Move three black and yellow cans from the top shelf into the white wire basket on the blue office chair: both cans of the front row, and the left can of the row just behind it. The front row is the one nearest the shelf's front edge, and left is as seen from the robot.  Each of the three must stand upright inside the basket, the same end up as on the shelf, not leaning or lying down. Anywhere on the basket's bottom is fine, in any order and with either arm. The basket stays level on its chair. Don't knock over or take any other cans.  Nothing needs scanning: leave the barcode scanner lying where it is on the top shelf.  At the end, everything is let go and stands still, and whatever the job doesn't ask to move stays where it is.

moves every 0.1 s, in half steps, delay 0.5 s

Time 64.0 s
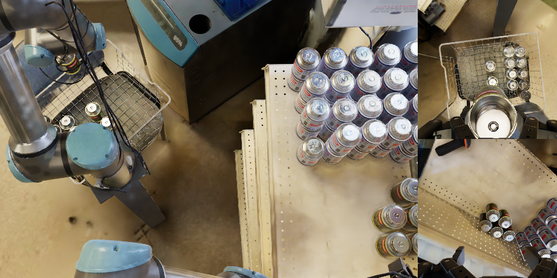C573 R599731248536589529444496583087 L379859433500600500420500439066

L541754586
L534702561
L538718545
L541734526
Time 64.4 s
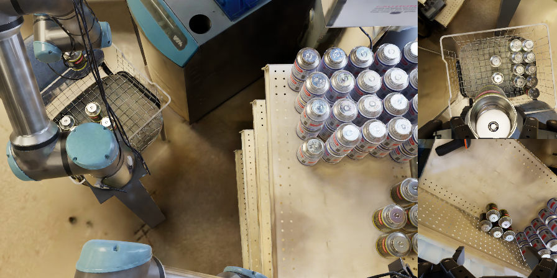C573 R599731248536589529444496583087 L381873444500600500420500439066

L544762508
L537710498
L539720481
L539722463
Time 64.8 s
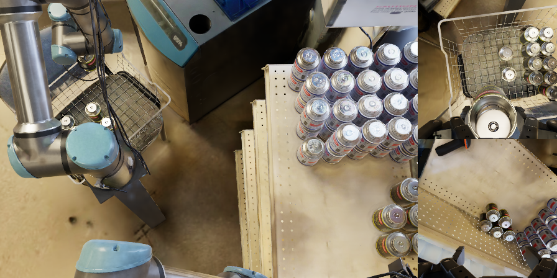C573 R599731248536589529444496583087 L385900454500600500420500439066

L540734444
L539734427
L535718419
L530690416
